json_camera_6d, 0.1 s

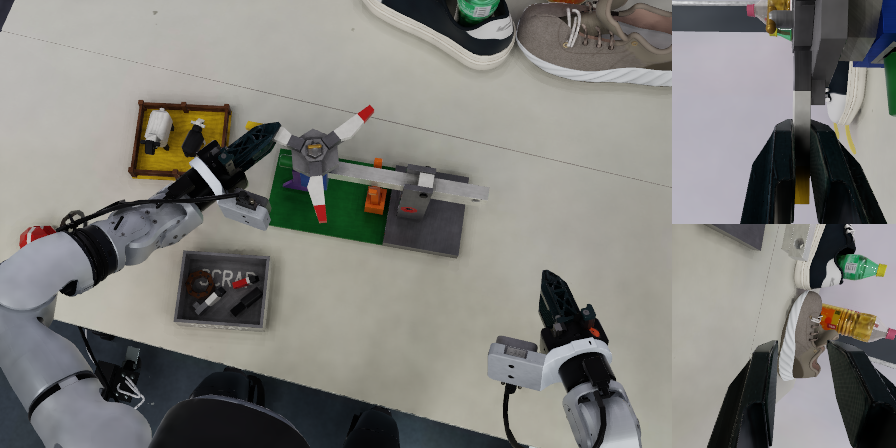R 236 71 789, -14 -71 69, -15 -67 -72, 28. L -77 -113 862, 76 -62 18, 2 29 96, 8. Camera 947, 0 -29 -96
{"right": {"position": [0.236, 0.071, 0.789], "rotation": [-0.979, 0.203, 0.017, -0.152, -0.673, -0.724], "gripper": 0.028}, "left": {"position": [-0.077, -0.113, 0.862], "rotation": [0.644, 0.729, -0.231, 0.015, 0.290, 0.957], "gripper": 0.008}}

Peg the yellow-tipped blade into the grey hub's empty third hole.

{"right": {"position": [0.236, 0.071, 0.789], "rotation": [-0.979, 0.202, 0.017, -0.152, -0.673, -0.724], "gripper": 0.028}, "left": {"position": [-0.078, -0.112, 0.866], "rotation": [0.645, 0.730, -0.227, 0.013, 0.287, 0.958], "gripper": 0.000}}
